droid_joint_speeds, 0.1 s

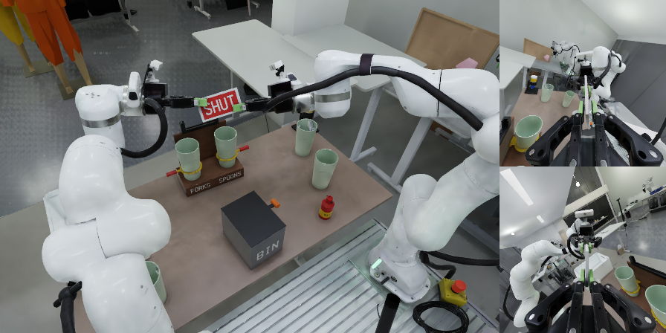R joints 41 -22 -13 -132 104 141 -86, 493 -51 435, 39 92 -8, 79 -37 -49, 7. L joints 1 26 -14 -74 -77 76 72, 546 35 456, -47 -88 -7, -78 38 50, 16. Camera -182 337 982, 59 -38 -72, -54 -84 1

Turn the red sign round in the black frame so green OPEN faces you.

[0.00, 0.01, 0.01, 0.02, 0.00, 0.00, 0.01, 1.00, -0.01, -0.03, 0.00, -0.03, 0.03, 0.02, 0.00, 0.59]
